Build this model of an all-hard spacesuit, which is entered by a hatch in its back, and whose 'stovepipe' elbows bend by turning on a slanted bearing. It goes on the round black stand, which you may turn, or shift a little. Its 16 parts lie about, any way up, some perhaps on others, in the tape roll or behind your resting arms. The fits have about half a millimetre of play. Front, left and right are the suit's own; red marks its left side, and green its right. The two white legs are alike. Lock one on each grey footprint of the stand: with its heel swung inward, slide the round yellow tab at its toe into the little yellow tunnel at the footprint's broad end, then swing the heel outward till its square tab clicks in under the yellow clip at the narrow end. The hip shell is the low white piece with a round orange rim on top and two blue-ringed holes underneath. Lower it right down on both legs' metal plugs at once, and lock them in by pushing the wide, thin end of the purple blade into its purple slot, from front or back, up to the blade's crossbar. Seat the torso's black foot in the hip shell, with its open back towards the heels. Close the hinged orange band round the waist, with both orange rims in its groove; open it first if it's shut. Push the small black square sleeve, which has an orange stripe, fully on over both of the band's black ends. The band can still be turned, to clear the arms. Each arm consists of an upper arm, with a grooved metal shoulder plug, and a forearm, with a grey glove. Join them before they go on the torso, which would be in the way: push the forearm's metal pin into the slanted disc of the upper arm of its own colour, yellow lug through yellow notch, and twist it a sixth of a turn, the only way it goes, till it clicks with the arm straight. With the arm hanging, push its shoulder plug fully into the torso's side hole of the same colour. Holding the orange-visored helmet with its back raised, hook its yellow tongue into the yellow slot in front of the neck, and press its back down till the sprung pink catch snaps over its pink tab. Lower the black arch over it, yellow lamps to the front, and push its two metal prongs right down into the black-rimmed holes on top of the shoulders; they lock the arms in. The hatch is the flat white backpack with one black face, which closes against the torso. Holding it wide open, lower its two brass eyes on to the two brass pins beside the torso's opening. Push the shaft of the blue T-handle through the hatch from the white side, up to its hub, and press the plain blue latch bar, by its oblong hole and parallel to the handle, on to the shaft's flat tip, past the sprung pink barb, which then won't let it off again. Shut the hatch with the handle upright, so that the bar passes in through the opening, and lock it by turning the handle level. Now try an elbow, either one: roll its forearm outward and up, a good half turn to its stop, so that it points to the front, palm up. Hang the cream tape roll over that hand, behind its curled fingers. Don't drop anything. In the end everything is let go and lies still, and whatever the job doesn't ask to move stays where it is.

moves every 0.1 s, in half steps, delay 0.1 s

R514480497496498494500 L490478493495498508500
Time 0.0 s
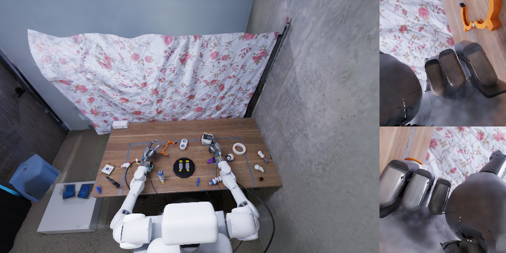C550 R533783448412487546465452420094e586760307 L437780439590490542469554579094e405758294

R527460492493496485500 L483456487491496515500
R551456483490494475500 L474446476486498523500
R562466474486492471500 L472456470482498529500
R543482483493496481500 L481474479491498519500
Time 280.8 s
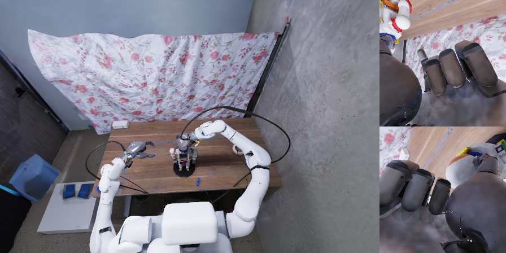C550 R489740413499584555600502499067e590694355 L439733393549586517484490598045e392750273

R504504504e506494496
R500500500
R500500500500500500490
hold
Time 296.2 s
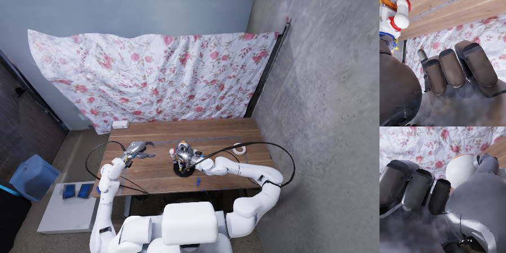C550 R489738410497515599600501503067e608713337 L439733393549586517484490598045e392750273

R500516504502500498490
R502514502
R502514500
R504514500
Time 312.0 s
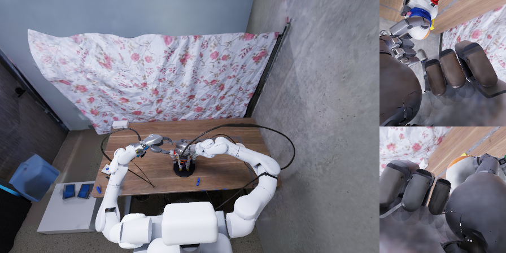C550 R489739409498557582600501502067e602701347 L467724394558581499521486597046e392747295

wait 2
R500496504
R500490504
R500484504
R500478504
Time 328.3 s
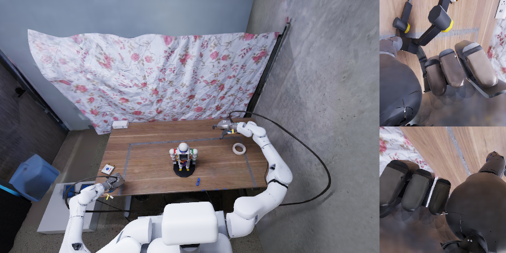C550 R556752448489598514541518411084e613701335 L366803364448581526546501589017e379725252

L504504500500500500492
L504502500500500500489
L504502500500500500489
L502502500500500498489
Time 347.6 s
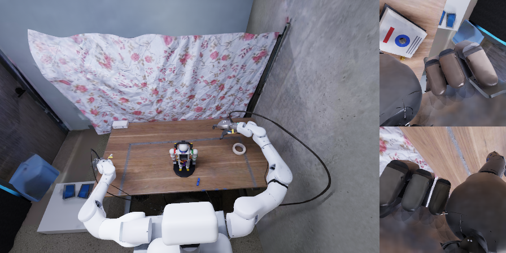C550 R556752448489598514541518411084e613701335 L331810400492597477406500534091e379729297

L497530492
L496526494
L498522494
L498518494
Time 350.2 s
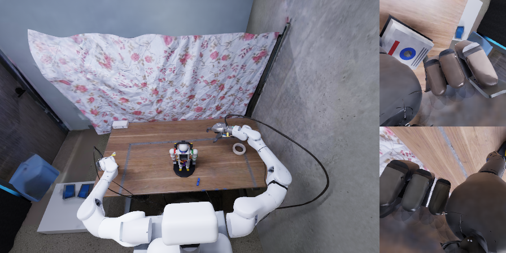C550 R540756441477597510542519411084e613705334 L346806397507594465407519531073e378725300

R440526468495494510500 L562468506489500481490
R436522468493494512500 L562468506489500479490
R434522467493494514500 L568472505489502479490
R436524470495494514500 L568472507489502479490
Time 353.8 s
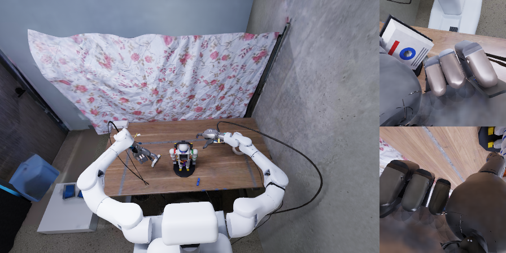C550 R523762433465594504544520412084e612710334 L443756387571523433471596502073e381695325

L532484494499502490490
L553480490497500482490
L565478486496502478490
L563488488498502478490e504506504
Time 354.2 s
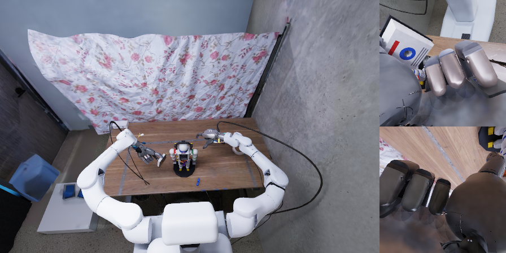C550 R523762433465594504544520412084e612710334 L452751386573513432482598500073e382694326

L555500492499502480490e504504504
L538508495499502486490
L532506494499502488490
L520504495498502494490
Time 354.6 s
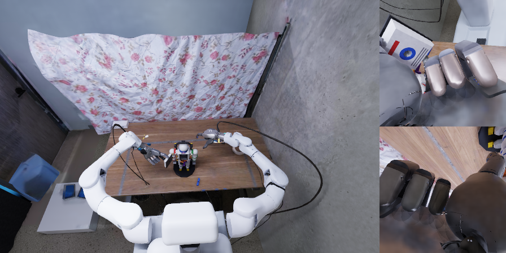C550 R523762433465594504544520412084e612710334 L462751384573503432495600499073e383696327

L516504503500502496490
L518504507
L518506505500500496490
L514506505
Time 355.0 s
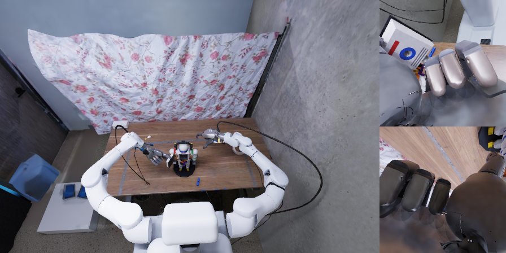C550 R523762433465594504544520412084e612710334 L465752385572502431497600499073e384698328

L512506505
L514504505500500496490
L516504505
L510504503e506492506
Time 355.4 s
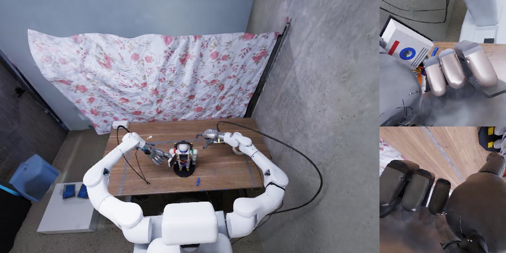C550 R523762433465594504544520412084e612710334 L467753386573501431499600500073e385698329

L506500500e502488504
hold
hold
hold
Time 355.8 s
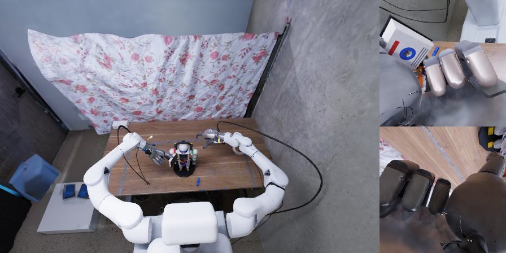C550 R523762433465594504544520412084e612710334 L468753387573500431499600500073e385698330

hold
L500504496500502498490
L498510494
L498510494
L498506496
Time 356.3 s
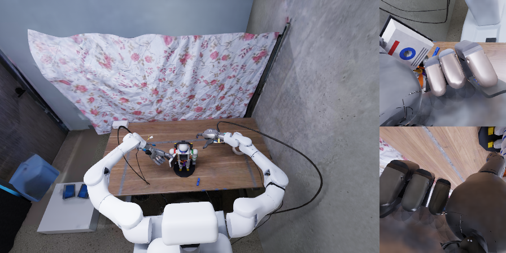C550 R523762433465594504544520412084e612710334 L468754386572500431500600500073e385698330

L498504498
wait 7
L500504500
L498508500
L498510500
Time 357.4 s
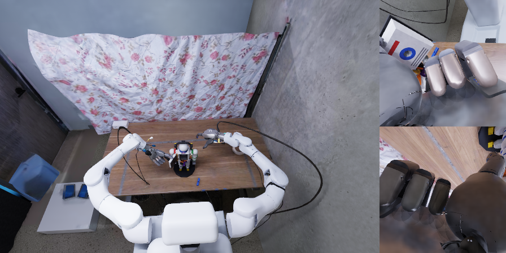C550 R523762433465594504544520412084e612710334 L468755386572500430500600500073e385699329

L498512500
L500512502
L500510502
L500508500
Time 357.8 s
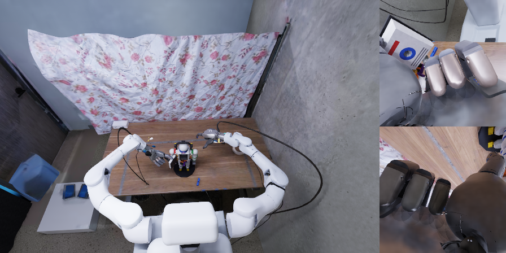C550 R523762433465594504544520412084e612710334 L468757386572500431500600500073e385699329

L500508500
L500512500
L500516502
L500514502
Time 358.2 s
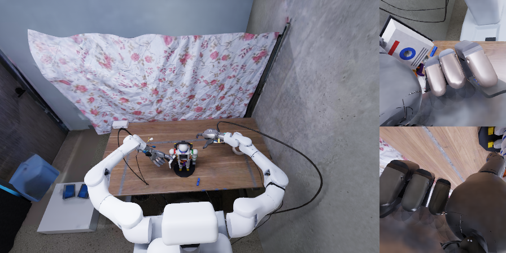C550 R523762433465594504544520412084e612710334 L468758386572500431500600500073e385700329

L502514500
L502514502
L500512500
L500506500
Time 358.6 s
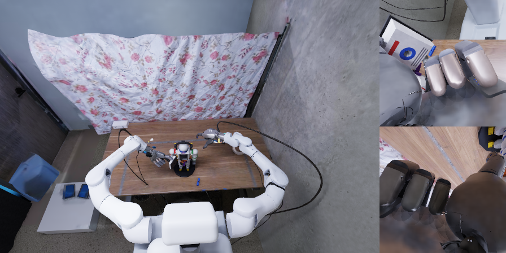C550 R523762433465594504544520412084e612710334 L468761386572500431500600500073e386701330

Le504492506
Le504492506
hold
hold
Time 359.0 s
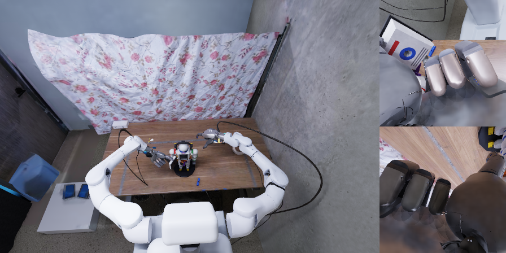C550 R523762433465594504544520412084e612710334 L468761386572500430500600500073e386700330

hold
hold
hold
L500502500500500500514
L500500500500500500508
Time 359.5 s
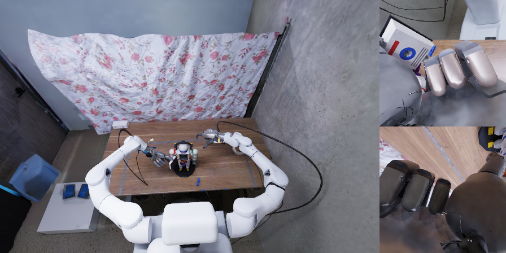C550 R523762433465594504544520412084e612710334 L468761386572499431500600500073e386700330

L500500496500500500521
L501496492500500500516
L501494492500500500507
L500496496
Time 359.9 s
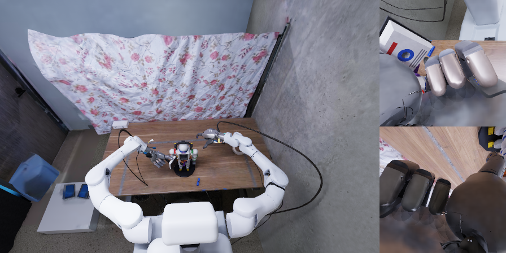C550 R523762433465594504544520412084e612710334 L468761385572500431500600499090e385700330

L502494500
L502494500
L502494500
L502494500
L500496500
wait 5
L474512504
L447524506502498504500
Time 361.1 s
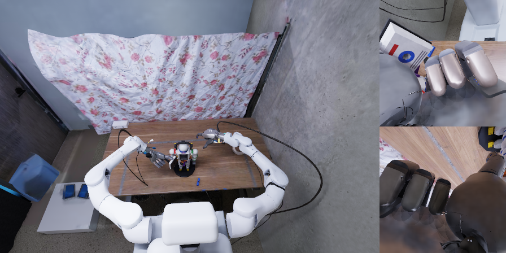C550 R523762433465594504544520412084e612710334 L467761385571500430501600500090e385700329

L456526505500496506500
L458526503501496508500
L447532506503494512500
L435536510503492514500
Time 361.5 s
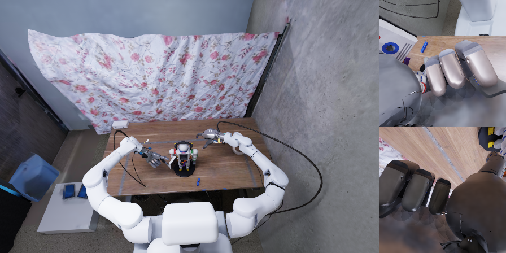C550 R523762433465594504544520412085e612710334 L456766387573506432494600502091e383699326

L437536512505490518500
L437538514507488520500
L439536512507490520500
L439536510506490522500
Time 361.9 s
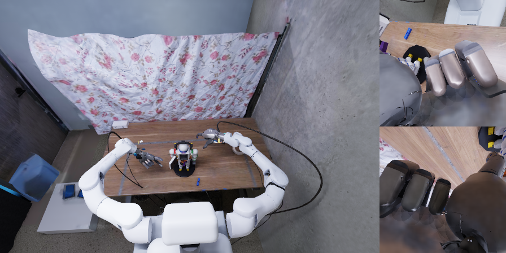C550 R523762433465594504544520412085e612710334 L442774390577522439478597507091e380698322

L439536512508488525500
L451528509507490520500
L451528507506490522500
L443534510510488527500
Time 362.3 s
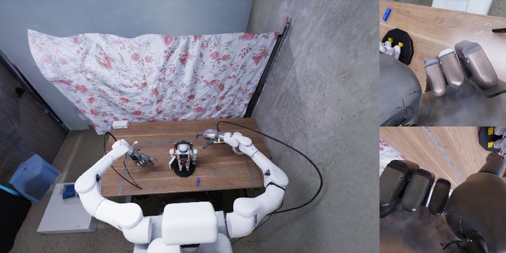C550 R523762433465594504544520412085e612710334 L432780393576536446464593510091e378697319

L457524507507490520500
L458522503507490520500
L445528506512488527500
L462518501507492519500
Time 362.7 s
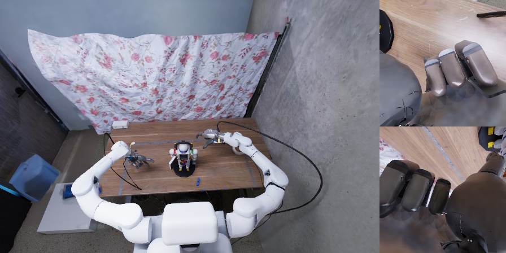C550 R523762433465594504544520412085e612710334 L420785395572554457446583513091e376696315

L466516498507492519486
L448520502512488527486
L432522495512484531484
L432520491512484529490
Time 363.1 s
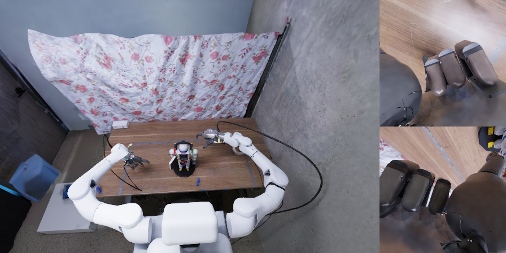C550 R523762433465594504544520412085e612710334 L411788396565568467432572513071e375696312

L460512493507492517500
L459510489507492517490
L443510490512488523489
L449510488509490519500
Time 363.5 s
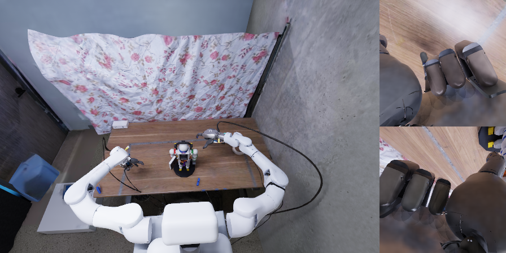C550 R523762433465594504544520412085e612710334 L400790395557580479421560513056e373697307

L451510485507490519490
L439510484511488521489
L441510482509490519500
L443510480509490519490
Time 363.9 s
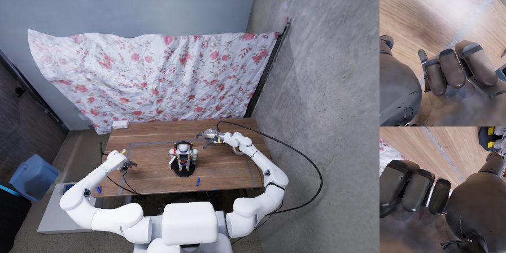C550 R523762433465594504544520412085e612710334 L389791393547588488413548510045e371697301

L439508478511488519490
L441508476509488517500
L443508478505484520500
L465506482507494511500
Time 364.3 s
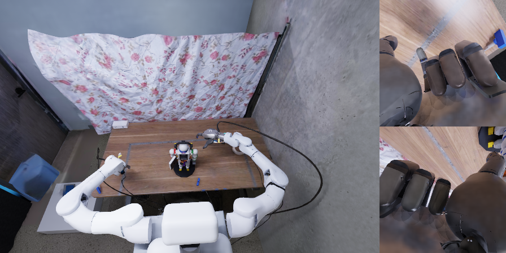C550 R523762433465594504544520412085e612710334 L378792390535594498406535503034e370698296

L455508477509494511500
L448508470511492511500e502544438
L429512453515484519500e503540428
L414510444516480523500e503534422
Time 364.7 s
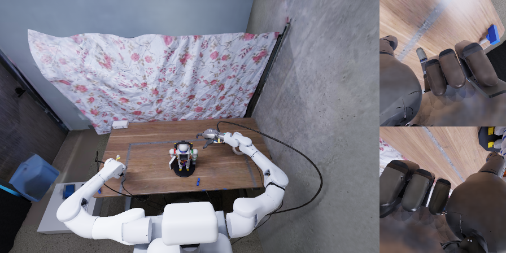C550 R523762433465594504544520412085e612710334 L371792389529596505404529502034e371703291

L414510442516478523500e503532424
L408510432516474525500e505542420
L405512425516472525500e508560414
L417514428513474519500e516582417
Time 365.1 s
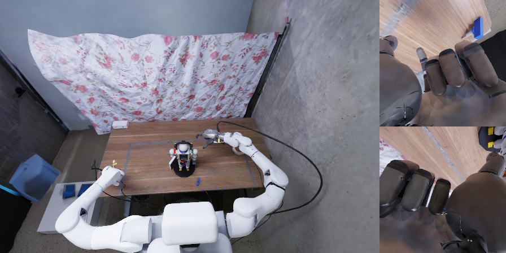C550 R523762433465594504544520412085e612710334 L357791382513597520401514493034e372712280

L435520431507478513500
L448514446511480511500
L461514453512480507500
L461518451510480507500
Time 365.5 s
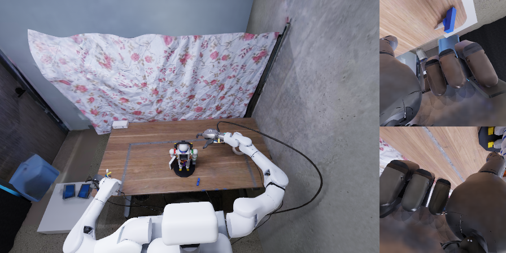C550 R523762433465594504544520412085e612710334 L344793371499596528402505479034e378730267

L457518453509480509500
L463522453508482507500
L476518464504488502500
L482520473504490502500
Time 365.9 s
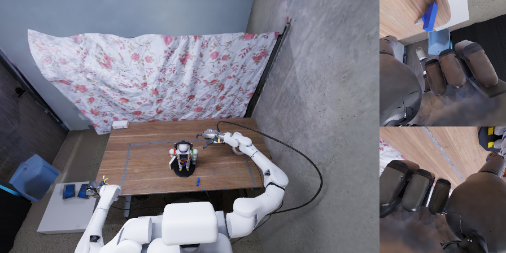C550 R523762433465594504544520412085e612710334 L337795363491594533405502468034e385740260

L478520476504492504500e525528486
L486528477500494500500
L493528481500494498500
L491520485
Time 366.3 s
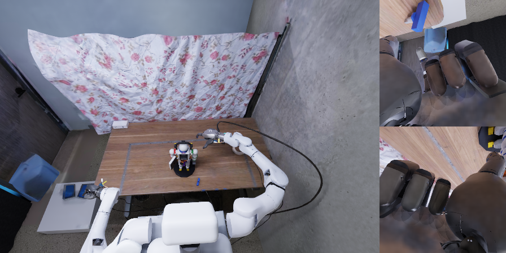C550 R523762433465594504544520412085e612710334 L332798360487593535407500464034e389744258

L491518485500496500500e522524494
L491516483e526528494
L503522488500496498500
L497514490
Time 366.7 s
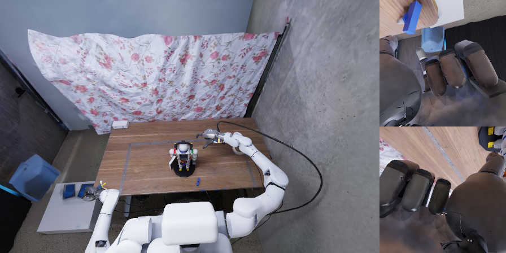C550 R523762433465594504544520412085e612710334 L330800358485592535408499461034e392747257

L498512494
L498508494
L500508494e510510499
L500508494e510510499
